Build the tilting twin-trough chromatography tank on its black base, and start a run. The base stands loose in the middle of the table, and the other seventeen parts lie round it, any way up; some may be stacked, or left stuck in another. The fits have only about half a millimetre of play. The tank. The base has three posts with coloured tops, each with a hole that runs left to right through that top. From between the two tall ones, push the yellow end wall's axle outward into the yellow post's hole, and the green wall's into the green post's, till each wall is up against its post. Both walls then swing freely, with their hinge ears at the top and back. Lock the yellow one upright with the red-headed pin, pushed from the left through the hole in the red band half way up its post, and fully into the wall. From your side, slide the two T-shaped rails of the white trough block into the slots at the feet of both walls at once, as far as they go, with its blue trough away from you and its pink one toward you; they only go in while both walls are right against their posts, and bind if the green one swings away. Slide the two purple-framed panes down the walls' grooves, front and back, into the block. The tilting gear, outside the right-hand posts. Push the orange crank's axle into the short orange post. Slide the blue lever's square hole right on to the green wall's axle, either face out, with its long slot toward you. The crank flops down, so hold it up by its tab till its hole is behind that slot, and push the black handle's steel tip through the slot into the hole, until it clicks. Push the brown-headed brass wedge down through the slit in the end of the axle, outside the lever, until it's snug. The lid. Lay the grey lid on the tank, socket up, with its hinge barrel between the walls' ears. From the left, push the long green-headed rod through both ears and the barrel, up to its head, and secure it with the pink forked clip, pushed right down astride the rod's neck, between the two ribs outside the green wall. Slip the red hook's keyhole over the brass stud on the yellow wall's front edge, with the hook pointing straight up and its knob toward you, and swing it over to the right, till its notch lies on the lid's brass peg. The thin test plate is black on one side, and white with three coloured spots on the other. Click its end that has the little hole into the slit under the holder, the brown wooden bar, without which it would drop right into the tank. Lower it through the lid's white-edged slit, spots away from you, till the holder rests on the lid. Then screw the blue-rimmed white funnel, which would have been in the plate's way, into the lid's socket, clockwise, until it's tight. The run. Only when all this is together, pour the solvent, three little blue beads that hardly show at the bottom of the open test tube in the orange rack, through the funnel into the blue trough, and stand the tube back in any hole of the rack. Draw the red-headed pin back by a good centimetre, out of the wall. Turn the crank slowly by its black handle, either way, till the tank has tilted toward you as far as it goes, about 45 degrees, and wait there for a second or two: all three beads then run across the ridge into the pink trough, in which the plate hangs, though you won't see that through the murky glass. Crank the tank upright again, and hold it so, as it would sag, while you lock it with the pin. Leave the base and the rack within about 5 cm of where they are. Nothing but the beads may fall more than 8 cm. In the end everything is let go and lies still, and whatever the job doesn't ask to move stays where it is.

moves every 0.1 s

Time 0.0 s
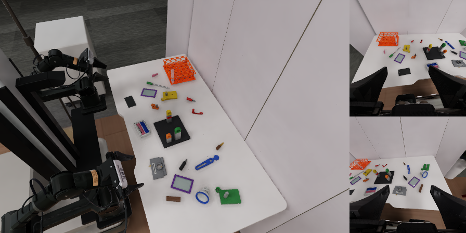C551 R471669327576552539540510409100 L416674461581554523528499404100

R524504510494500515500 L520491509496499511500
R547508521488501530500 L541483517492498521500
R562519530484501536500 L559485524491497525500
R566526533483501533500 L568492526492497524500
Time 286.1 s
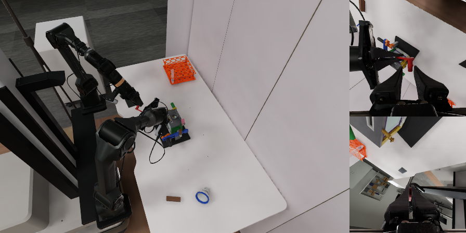C551 R466703415457568560455541421005 L460693424556581482443553563027

L499504501
L498503502
L498503502
L498503502
L498503501
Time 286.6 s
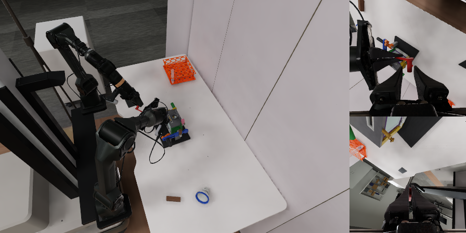C551 R466703415457568560455541421005 L459694424555581482443553562027

L499502501
hold
hold
L500500500500500500473
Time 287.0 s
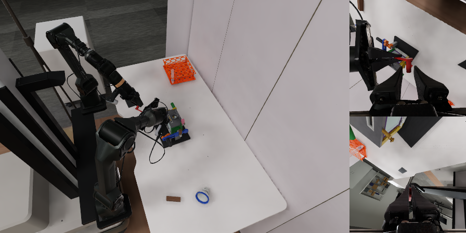C551 R466703415457568560455541421005 L459694425555581482442553562020

L500500500500500500473
L500500500500500500486
L500499500500500500490
L500499500500500500490
L500500500500500500490
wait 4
R500500500500500500514
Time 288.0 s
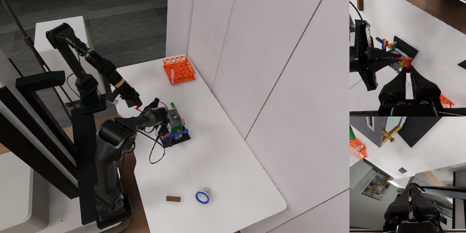C551 R466703415457568560455541421006 L459694425555582482442553562010

R500500500500500500512
R500500500500500500509
hold
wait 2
R504495496
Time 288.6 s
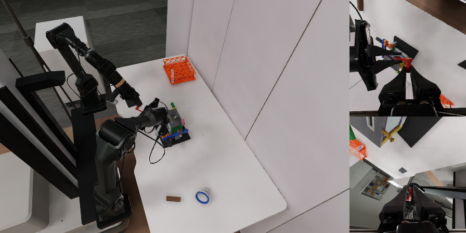C551 R466703415457568560455541421015 L459694425555582482442553562010

R508491491
R513483484
R517478478
R512483483
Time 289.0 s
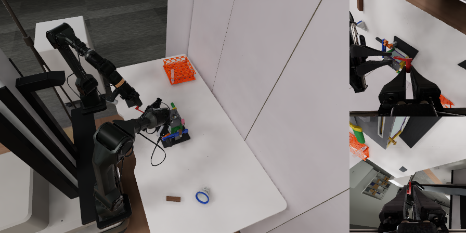C551 R469698411456567560453540421015 L459694425555582482442553562010

R507491491
R504497497
R503499499
R502499500
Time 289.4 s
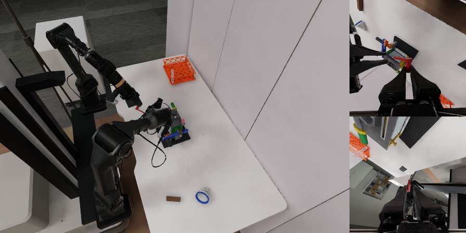C551 R470696409456567560453540421015 L459694425555582482442553562010

R503499500
R503499500
R502499500
hold
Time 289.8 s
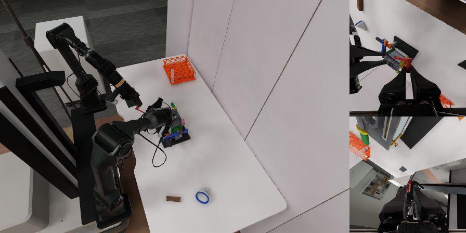C551 R470696409457568560454540421015 L459694425555582482442553562010

hold
hold
R519508485498498489500 L497506497491489507490
R538517470496495479500 L495513494481477514490
R552522456494492472500 L494517490474468519490
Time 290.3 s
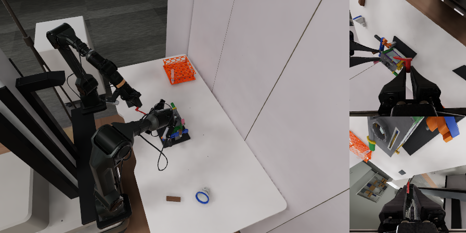C551 R475696406461571558459543420015 L459696425552583482434553553010

R556526450492490469500 L494517488471464521490
R555524447490489470500 L496514486471463521490
R553522445489489471500 L498511486471463520490
R552519442488488472500 L501508485471462520490
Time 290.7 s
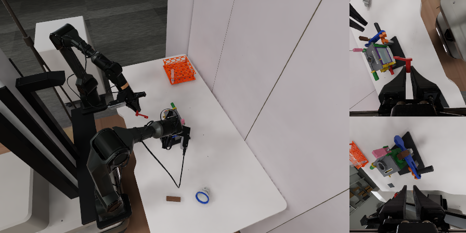C551 R495703386482587545487543411015 L456702421540588474409541499010

R550517440487487473500 L502507485471461520490
R548514437485486474500 L506505485472461520490
R546511436483486475500 L508503486472461520490
R543508434482485477500 L511501487472461519490
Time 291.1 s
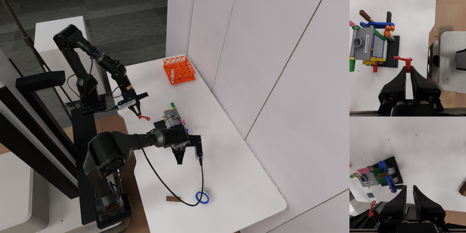C551 R510705366501596529510529405015 L457705417534587464414513450010

R541505432481484478500 L513500488473461519490
R538502431480484480500 L516499489473460519490
R535500430478483481500 L518499491473460519490
R524500453485488487500 L521498494473460518490
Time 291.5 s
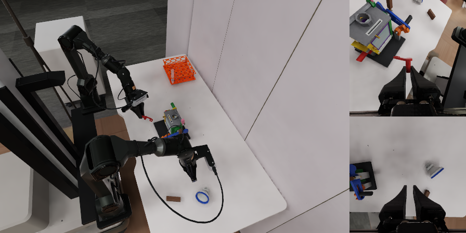C551 R522705345518598509529504405015 L461706414534583455446478419010

R513501477492493492500 L523497496473460518490
R505502495498497496500 L525496498473460518490
R502502500 L527496500472460518490
R502502501 L529495504472461517490
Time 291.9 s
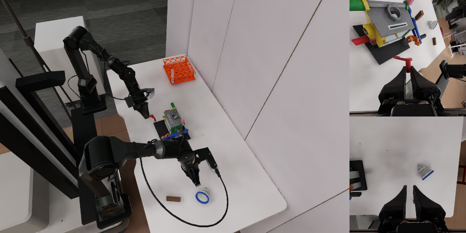C551 R524705341521598506533499406015 L469706414540576449493447415010

R502502501 L530495507473461517490
R502501501 L528495508480472512490
L524496509487483507490
L516496505493493502490
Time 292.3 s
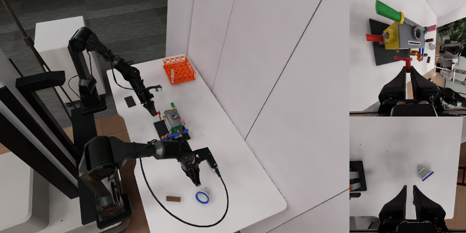C551 R524705341522597507533499406015 L478706418547572449526434430010

L507496500496498500490
L502496496
L500496494498502500490
L500496495498502500490
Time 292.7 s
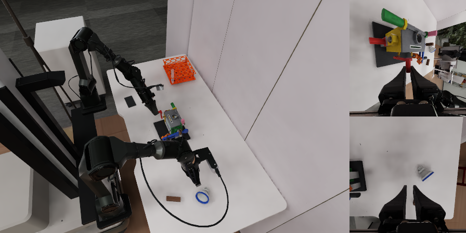C551 R524705341522597507533499406015 L479706419548572450529433432010

L500496495
L499497495
L499498497
hold
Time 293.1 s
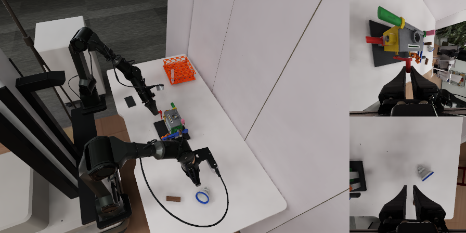C551 R524705341522597507533499406015 L479705418547571448528432433010

hold
hold
hold
L501500500
L502501500
